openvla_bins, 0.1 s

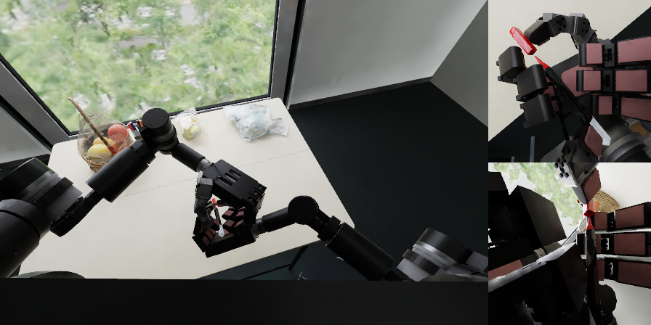R -113 136 762, -51 -23 83, -86 7 -51, 10, tips -20 93 159, -31 116 145, -39 120 108, -34 142 85. L -53 187 651, -5 83 -56, -77 -39 -50, 8, tips -16 -100 157, -23 -117 136, -40 -123 102, -39 -141 77. Base. Camera 863, -1 -59 -81

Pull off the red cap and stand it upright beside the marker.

128 127 130 128 128 128 19 128 128 128 128 128 128 128 128 128 128 128 128 128 128 128 128 128 128 14 128 128 128 128 128 128 128 128 128 128 128 128 128 128 128
